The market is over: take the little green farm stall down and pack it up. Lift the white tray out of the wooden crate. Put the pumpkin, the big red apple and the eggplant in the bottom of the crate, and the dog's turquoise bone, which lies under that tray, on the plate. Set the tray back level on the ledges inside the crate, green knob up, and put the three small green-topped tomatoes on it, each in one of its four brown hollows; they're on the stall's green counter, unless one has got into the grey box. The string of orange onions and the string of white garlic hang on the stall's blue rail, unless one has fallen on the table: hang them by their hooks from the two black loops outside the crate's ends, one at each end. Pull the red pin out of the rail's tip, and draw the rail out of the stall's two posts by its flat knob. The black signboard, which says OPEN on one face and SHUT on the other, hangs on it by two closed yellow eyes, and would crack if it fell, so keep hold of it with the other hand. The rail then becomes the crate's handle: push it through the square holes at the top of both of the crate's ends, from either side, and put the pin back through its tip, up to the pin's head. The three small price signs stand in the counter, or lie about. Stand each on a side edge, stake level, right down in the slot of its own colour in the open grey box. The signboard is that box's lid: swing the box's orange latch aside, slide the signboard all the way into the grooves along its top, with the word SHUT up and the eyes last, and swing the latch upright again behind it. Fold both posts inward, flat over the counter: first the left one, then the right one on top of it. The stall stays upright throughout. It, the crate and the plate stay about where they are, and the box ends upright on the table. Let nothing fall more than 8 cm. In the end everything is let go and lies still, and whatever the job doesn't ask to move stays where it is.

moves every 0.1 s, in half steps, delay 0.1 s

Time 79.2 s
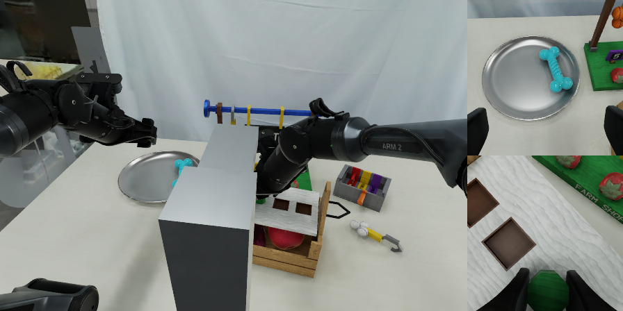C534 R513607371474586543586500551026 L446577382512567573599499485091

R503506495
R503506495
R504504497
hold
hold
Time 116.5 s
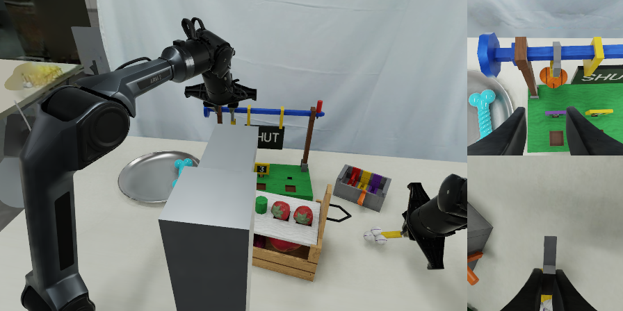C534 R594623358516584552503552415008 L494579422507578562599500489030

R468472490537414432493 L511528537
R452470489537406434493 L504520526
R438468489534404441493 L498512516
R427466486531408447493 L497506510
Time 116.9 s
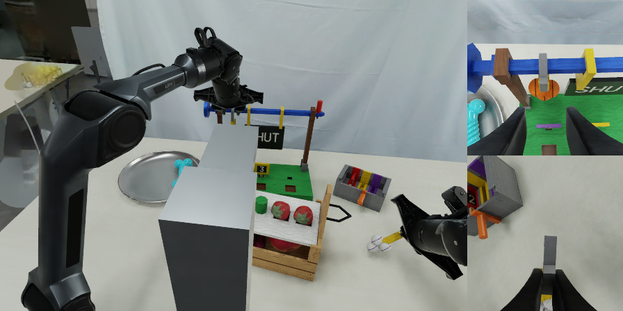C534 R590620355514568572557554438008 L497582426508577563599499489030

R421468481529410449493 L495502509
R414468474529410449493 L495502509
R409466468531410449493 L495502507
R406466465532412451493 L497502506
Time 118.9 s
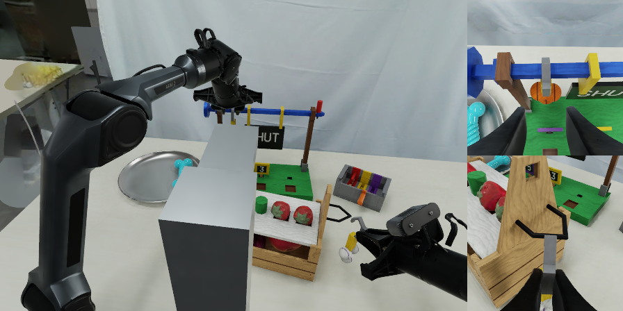C534 R559606344456541579587499549008 L497583427508577564599499489030

hold
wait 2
R497500506
R496502513
R494502517500502498493
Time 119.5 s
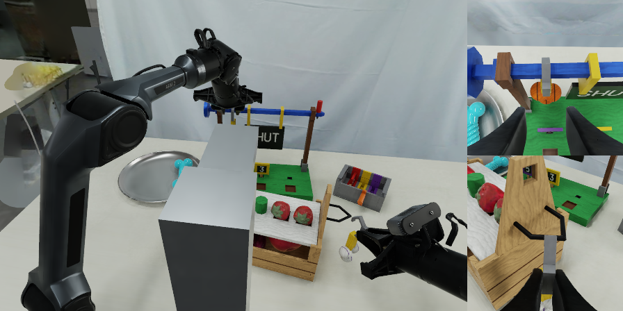C534 R558606344455540580587500549008 L497583427508577564599499489030

R497504521
R497504523499504494493
R497504525501502494493
R497504525501502494493
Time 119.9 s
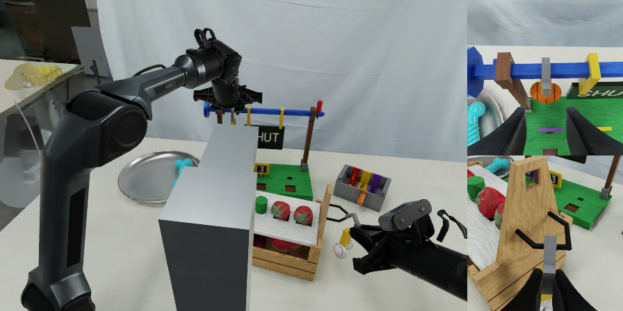C534 R556607347456541580587500548008 L497583427508577564599499489030

R497506525501502494493
R499510520
R500514516
R502518512
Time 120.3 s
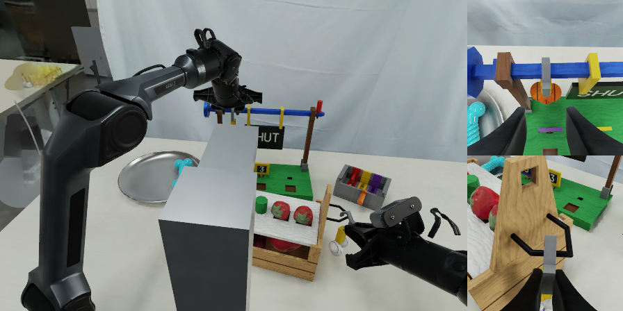C534 R555609350457541580588499548008 L497583427508577564599499489030

R501520506
R498518502
R496516501
R494508501
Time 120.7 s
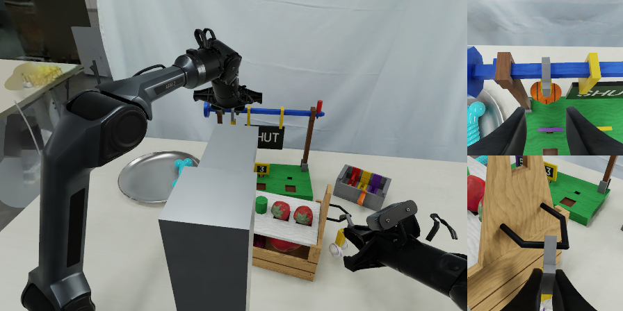C534 R556612351458542581588498547008 L497583427508577564599499489030

R494504499
R495504497
R495504497
R495504497498498500515
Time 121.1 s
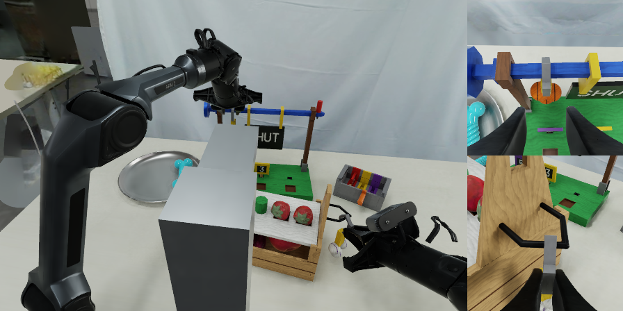C534 R556612351458541581588498547008 L497583427508577564599499489030

R494504497498498500515
R496504499498498500511
R498502498
hold
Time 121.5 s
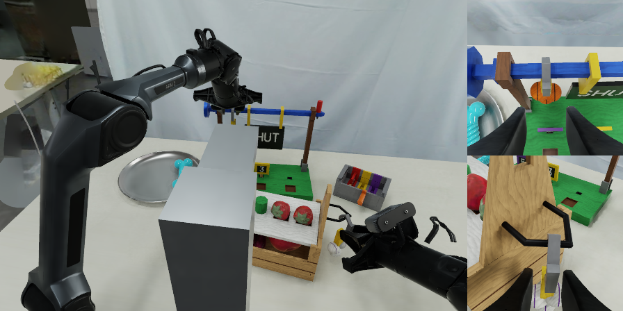C534 R556613351458542581588498547021 L497583427508577564599499489030

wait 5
L502512512
L501526524498498500500
L505538534
L506540540
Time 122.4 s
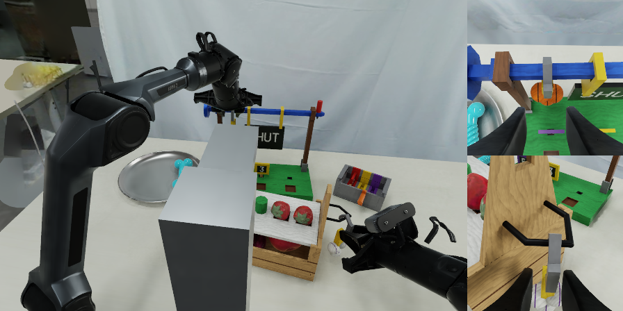C534 R555613351457542580588498547021 L496588430506578562600500490030

L507528535502500500500
L508518531
L507502519
L506492511
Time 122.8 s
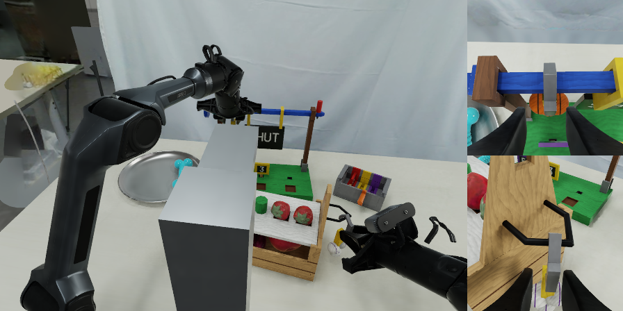C534 R555613351458542580588498547021 L497593434506579562600500491030

L503488506
L503486504
L503488504504500499470
L503488504504500499470
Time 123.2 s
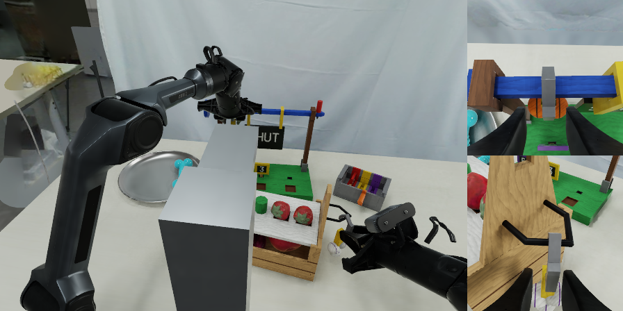C534 R555613351458542580588498547021 L497594435506578562600500490023

L503490504502500500485
L502492502502500498493
L502496500500500498493
L502500498500500500493
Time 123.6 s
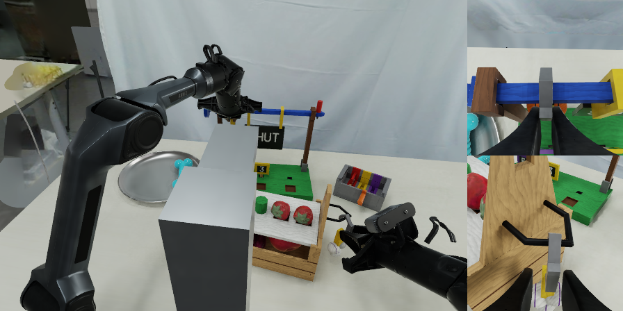C534 R555613351458542580588498547021 L497592435506577563600500490008

L503484495
L505468491
L501472492
L501486492
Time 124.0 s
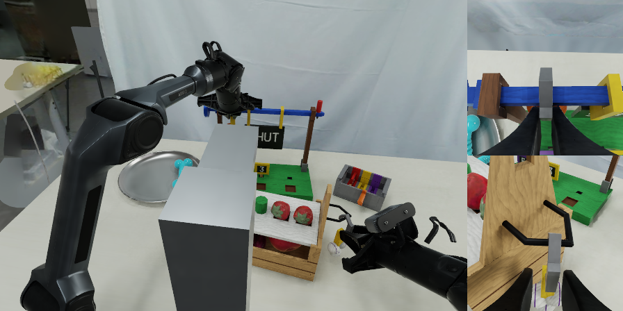C534 R555613351458542580588498547021 L497590436506577564600500491008

L503494494
L503496494
L505498493
L505498493
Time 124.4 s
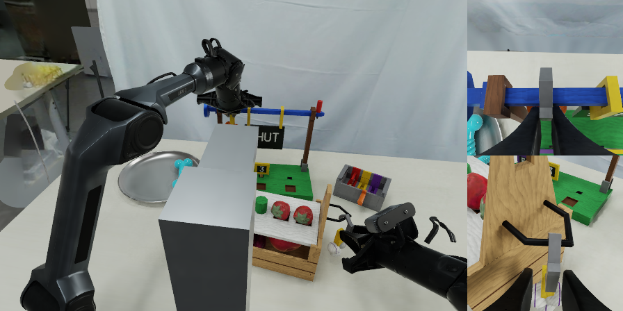C534 R555613351458542580588498547021 L497589435505577564600501491008

L505498495
L503498495
hold
hold
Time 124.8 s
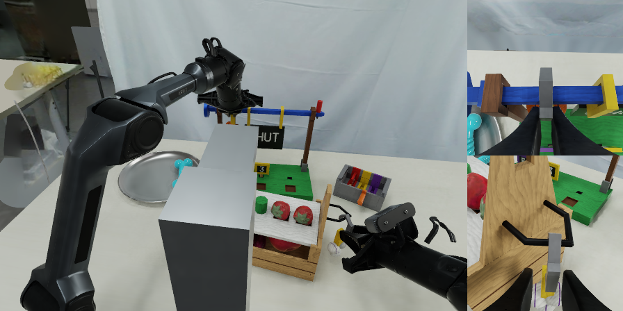C534 R555613351458542580588498547021 L498588435506577563600500491008

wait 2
L498506498
L498512498
L500512498
L500508500
hold
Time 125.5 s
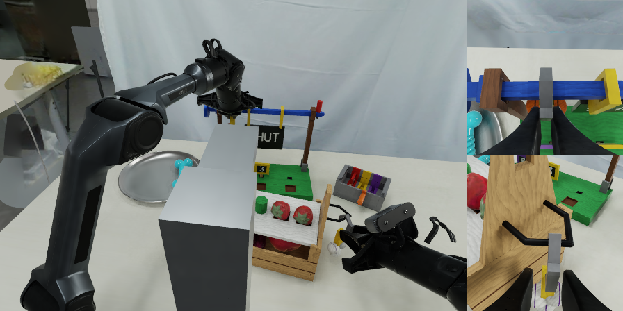C534 R555613351458542580588498547021 L497590434505578562600501491007

hold
hold
hold
hold
hold
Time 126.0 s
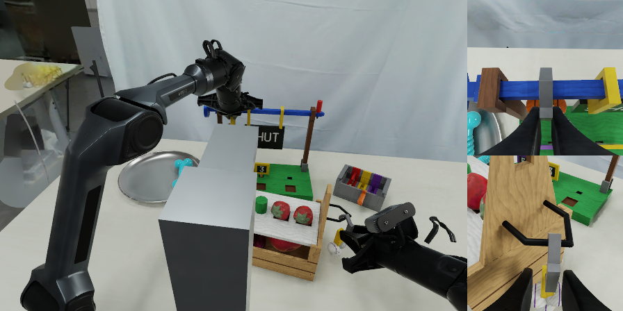C534 R555613351458542580588498547021 L498590434506578563600501490007

hold
hold
hold
R507494491 L497502490
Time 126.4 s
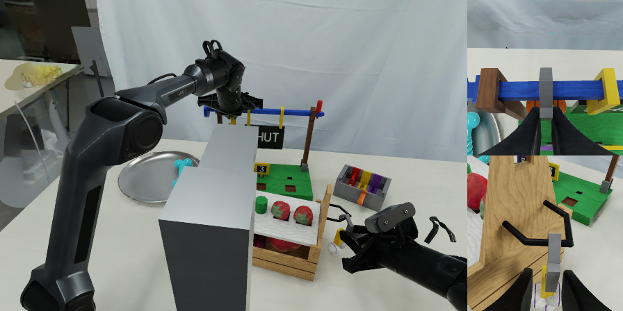C534 R555613351458542580588498547021 L498590434506577563600500490008

R511490480 L497504478
R517484465 L496506454
R520482455 L497504438
R516486455 L478508430496506503493
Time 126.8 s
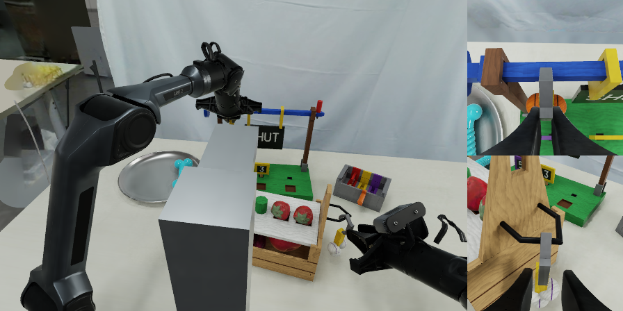C534 R559610348459541581589496546021 L497591429505578563600501491008

R509488462498498502500 L458514433493512505493
R528476484504512499500 L424526420483530506493
R549466505509526495500 L402538403472546504493
R583448531516546488500 L390542392472558502493
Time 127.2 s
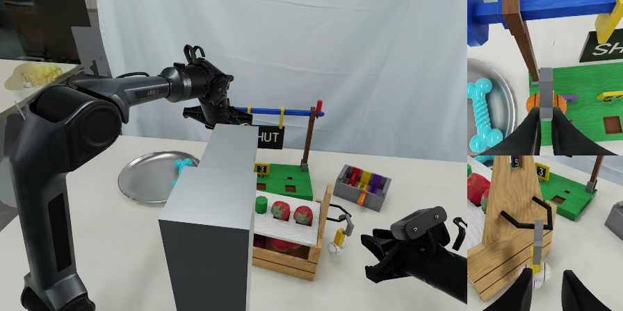C534 R564606344464541584591493542021 L486594414511583555597503477008

R612434551521562479500 L392542390477564497493
R627424557516574482500 L402542391489566495493
R629420553509580489500 L410542389497566494493
R604432534498570502500 L431540395507566495493
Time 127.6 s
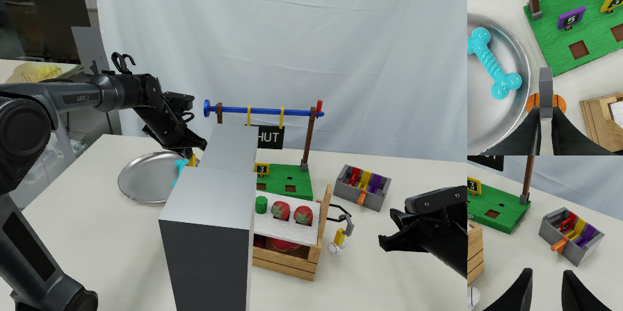C534 R580595352495535594597480512021 L468600397527588540586497449008

R579446519488558512500 L447538396513564494493
R545454506475544526500 L477534406515560490493
R522456501466534533500 L500532415514556488493
R501460492461522536500 L515524437512544486493
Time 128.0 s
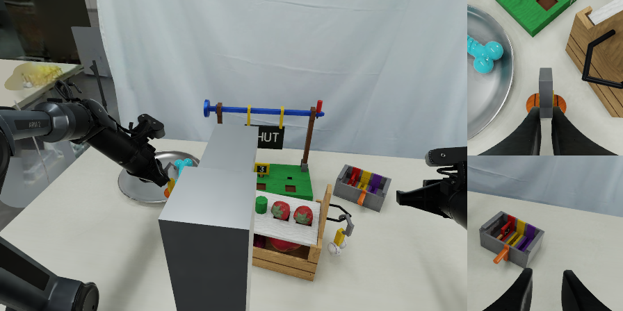C534 R594583356525543587597486479021 L459606379543583534561501421008

R484466488458508534500 L519516451508534487493
R478482487463500527500 L518508471503520490493
R478490489471496520500 L514502484499510492493
R487502494482498513500 L511498490497504492493
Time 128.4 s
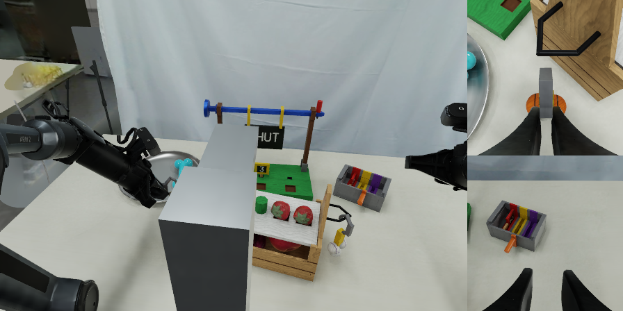C534 R591576354520561576597498476021 L460609374550580532550504413008

R494506497491498507500 L509498493497502492493
R498508500 L511498492495502493493
R500506502 L511500490495502493493
R500506502 L507500493495502495493
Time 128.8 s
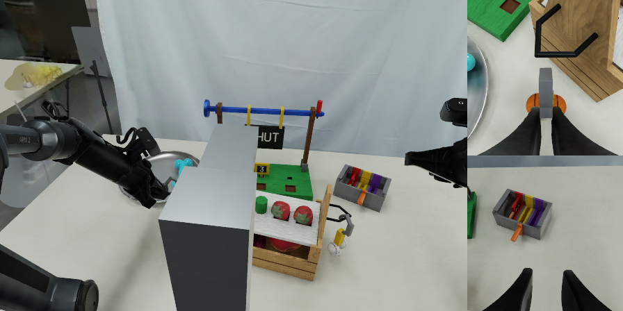C534 R590577353518565574597499477021 L461608374551580532550502413008

R500506502 L505500495
R500506502
hold
hold
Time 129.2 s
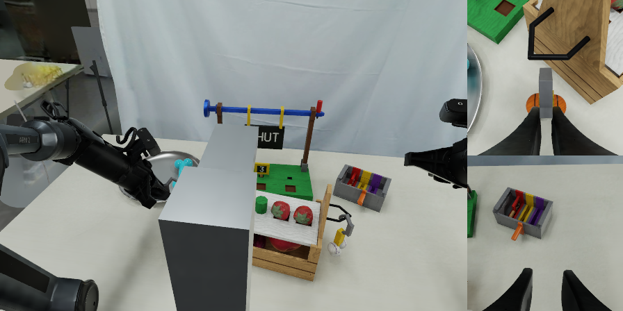C534 R590577353517566573597500477021 L461608373553579531549501413008

hold
hold
L511502507500502500493
L524500513
L529498516502504500493
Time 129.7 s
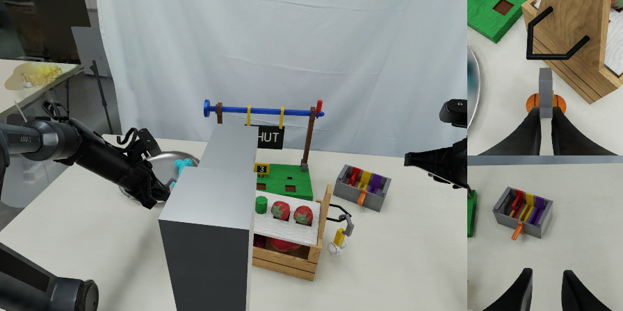C534 R590577353517566573597500477021 L462609373553579529548499413008

L525496523
L519498524
L515500524
L511504521
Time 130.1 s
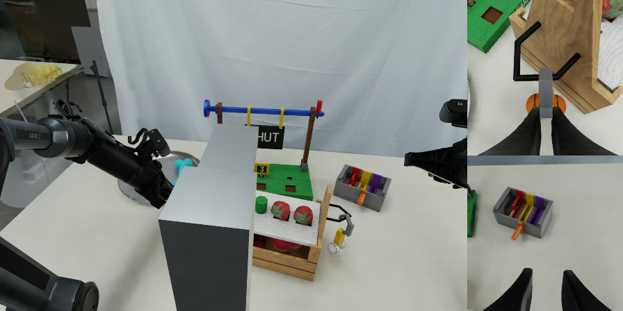C534 R590577353517566573597500477021 L467610374555579526546498411008

L509508519506498501493
L504512516
L500514512
L499518506
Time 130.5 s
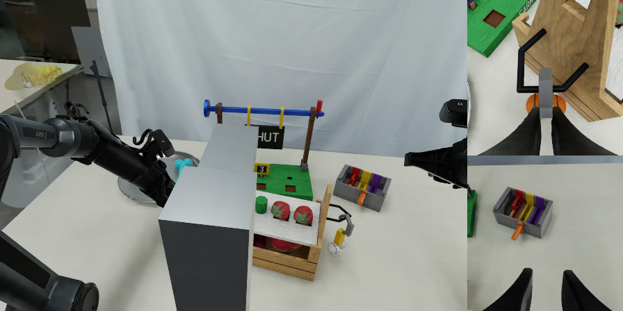C534 R590577353517566573597500477021 L468611376555579528546499411008

L499520504
L499514504
L499508504
L499504504
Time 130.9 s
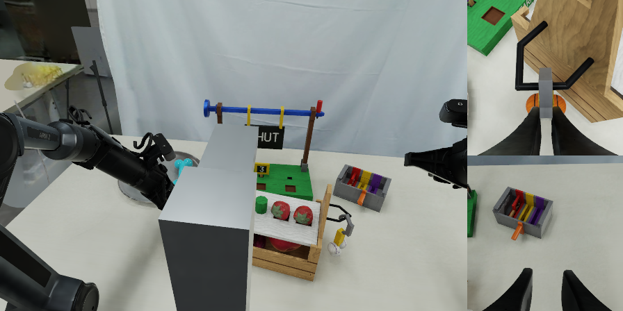C534 R590577353517566573597500477021 L468613376555579528547499412008

L499504504
L498504502502500502515
L498504502500500502515
L498502502500500502511
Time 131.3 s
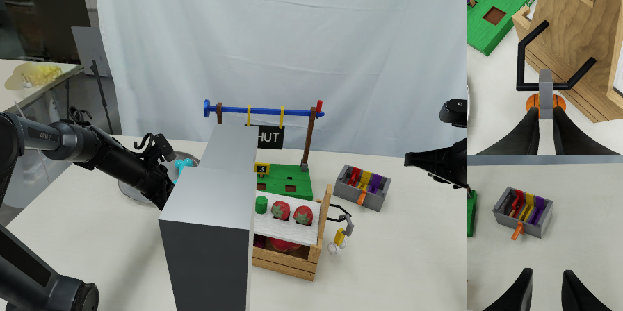C534 R590577353517566573597500477021 L468613376555579529546500411020

hold
hold
hold
hold
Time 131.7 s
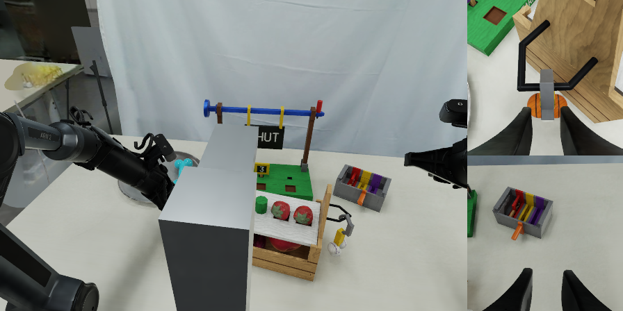C534 R590578353517566573597500477021 L468614376554579529546500411021

hold
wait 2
L487482496
L476464489
L468450484
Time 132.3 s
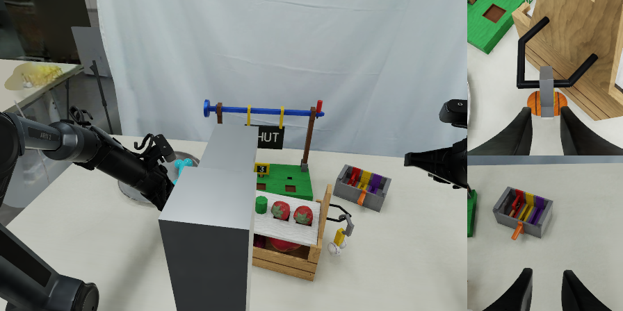C534 R590578353517566573597500477021 L467613376553580529547501411021

L467442478
L477448493495488495500
L487454510490478489500
L501456538480458487500
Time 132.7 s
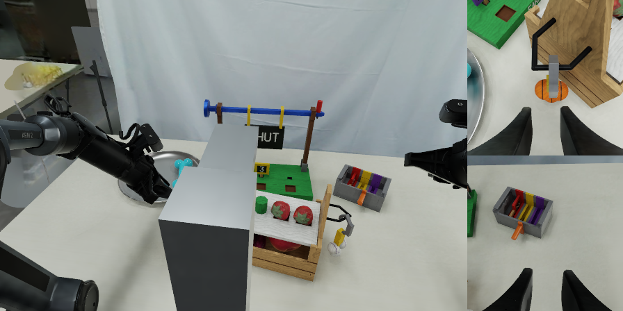C534 R590578353517566573597500477021 L462605375553579530551499414021

L512454555471444484500
L522466572466430487540
L530480581464422489540
L539494589471420496526
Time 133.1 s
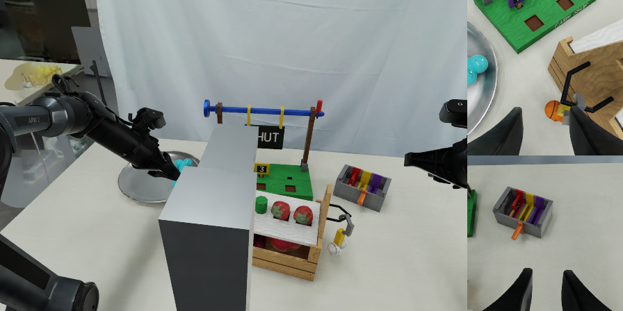C534 R590578353517566573597500477021 L465600385547582533576481438055

L545502593478422499507
L555512589491430505500
L563520586501438510500
L574528582514450514500
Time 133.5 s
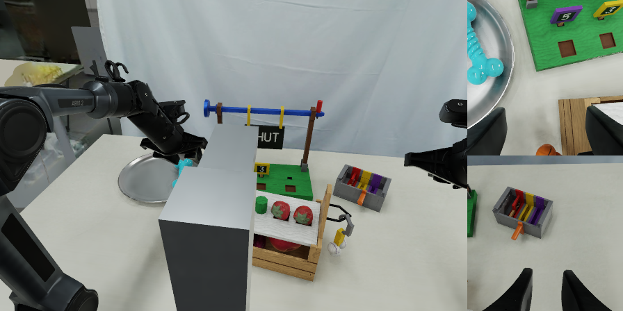C534 R590578353517566573597500477021 L473602397531587538593480471061

L586534581525460519500
L589534574533474520500
L591534572539484517500
L577526562534494509500
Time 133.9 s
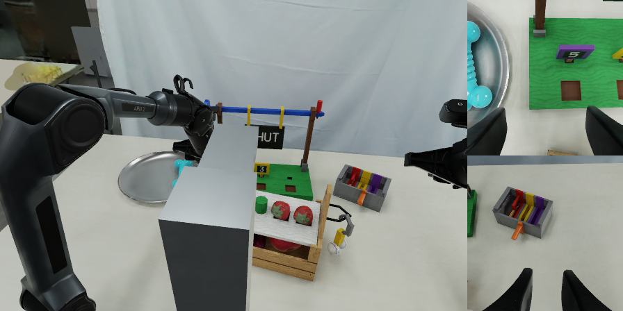C534 R590578353517566573597500477021 L489612410508583554599497490061

L568520555529500504500
L541514547518500499500
L518512542512500498500
L506504527506500497500
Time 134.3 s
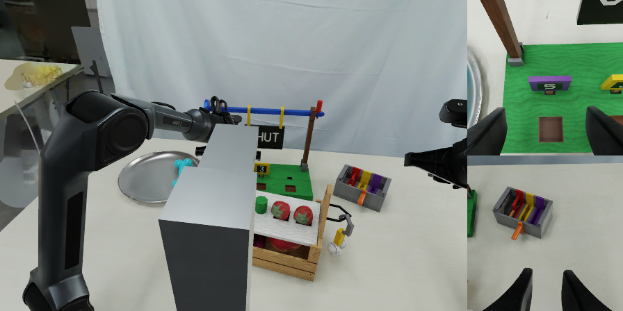C534 R590578353517566573597500477021 L497618417506577563599501490061

L500496516
L500488512
L497486510
L499488510
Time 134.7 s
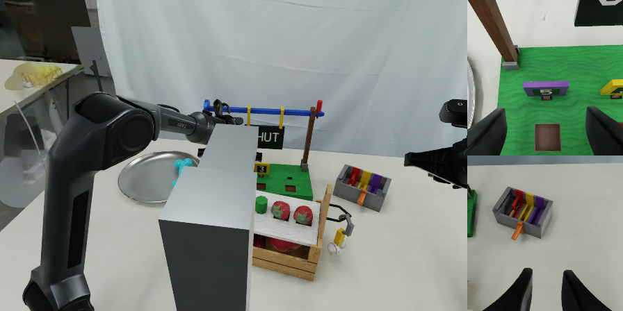C534 R590578353517566573597500477021 L497619418506577563599501489061

L499488508
L499490508
L499492504
L498494502
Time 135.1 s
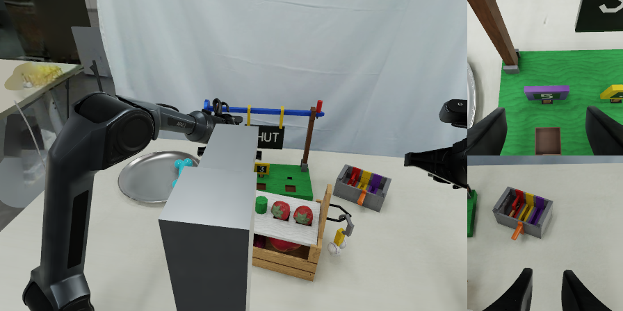C534 R590578353517566573597500477021 L497618419506577564599500490061

L500496502
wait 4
L500510512
L502524526
L503538536
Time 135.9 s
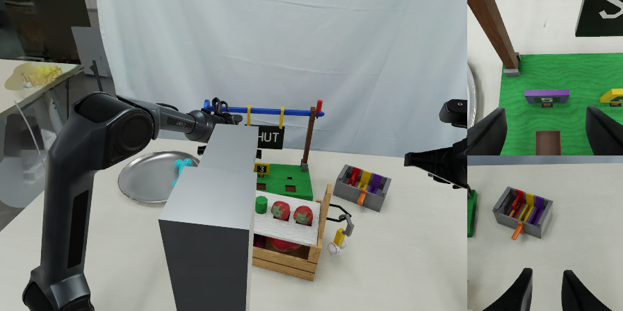C534 R590578353517566573597500477021 L497618420507576565599500490061

L503552538
L504548532
L504540526
L502526514
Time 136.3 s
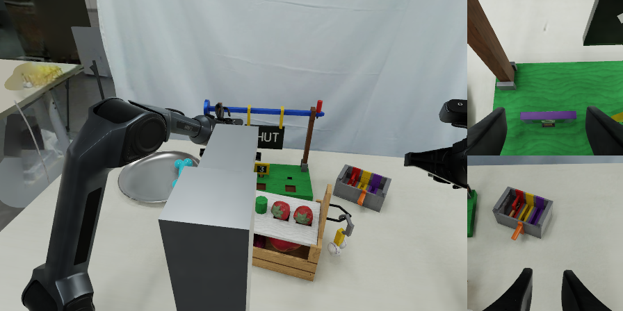C534 R590578353517566573597500477021 L498624426507576565599500489061

L501516506
L502510502
L502510500
L500510500498500500470
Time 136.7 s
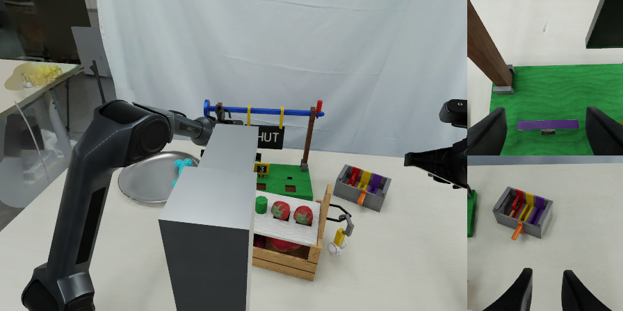C534 R590578353517566573597500477021 L498625428507576565599500489061

L500510498498500500470
L500506498498500500483
L500504498498500500489
L500504498498500500489
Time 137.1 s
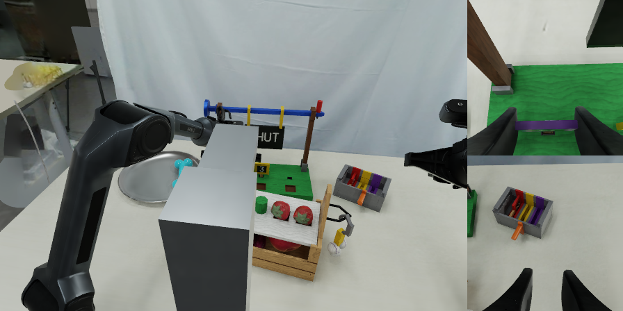C534 R590578353517566573597500477021 L498626428507576565599500489043

L500504498498500500489
L500496498
L500486498
L498480498
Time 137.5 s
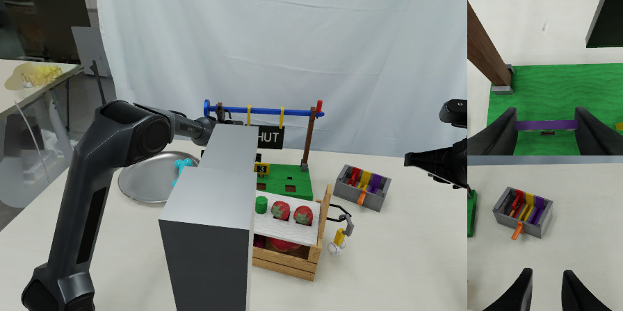C534 R590578353517566573597500477021 L498626428507576564599500489043

L498474498
L496464499
L496454499
L496458499
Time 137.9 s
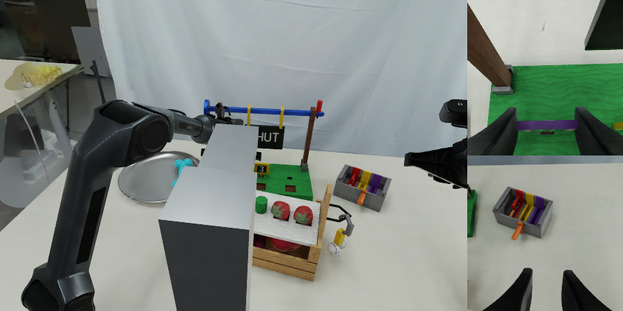C534 R590578353517566573597500477021 L498624428507577563599500489043

L496470499
L496480499
L496484499
L496484499
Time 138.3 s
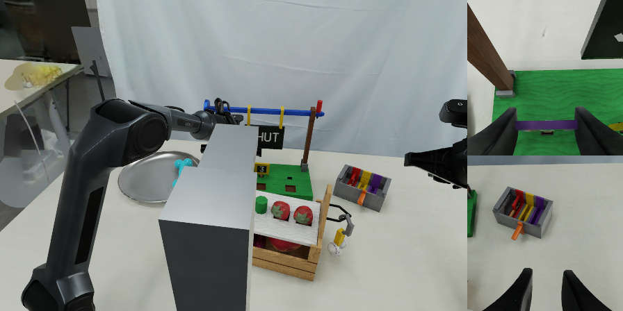C534 R590578353517566573597500477021 L498622428507577563599500489043

L496484499
L496486499
L498490500
L500496500
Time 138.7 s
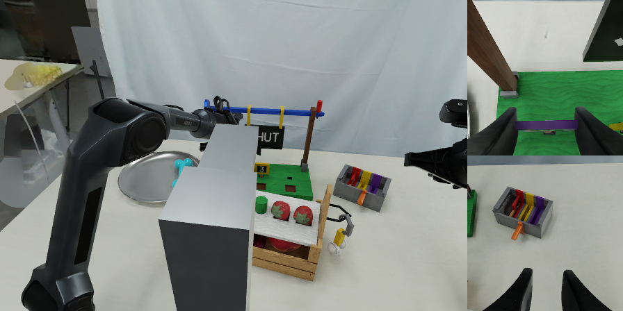C534 R590578353517566573597500477021 L498620428507577564599500490043

hold
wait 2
R497490521509494491500 L506480497502500498490
R496480541519488479500 L512462496502502498490
R485462569535478463500 L538436495509512489490
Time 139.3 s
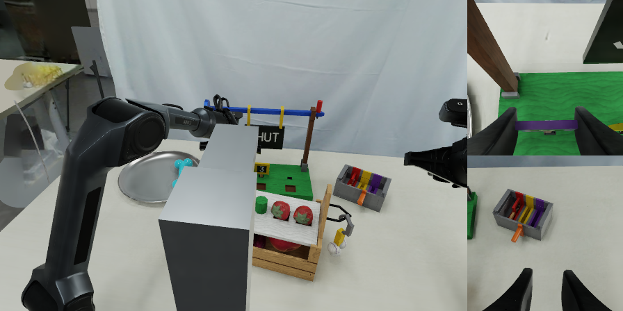C534 R590577355518564575598498478021 L498619428507577564599500490043

R480450586543468449500 L563420491515520480490
R461436596548454437500 L597396484530532466490
R445428601549442429500 L623376481542542454490
R439436585541444436500 L637356471549556443490
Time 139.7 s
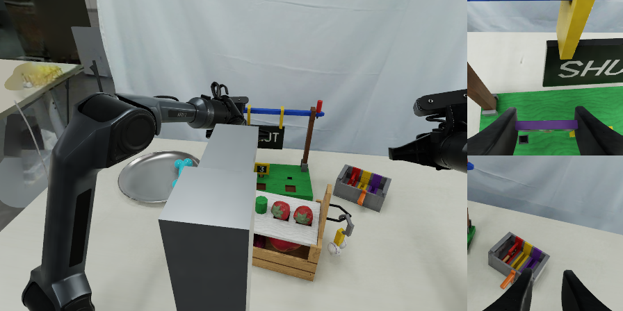C534 R587570369517540590596474493021 L507605427522568570597490479043

R449456554524456456500 L596402476535544459490
R444464544517454463500 L595396473536550457490
R432458548515444460500 L592396463532556457490
R417448556518430453500 L598386450530566453490
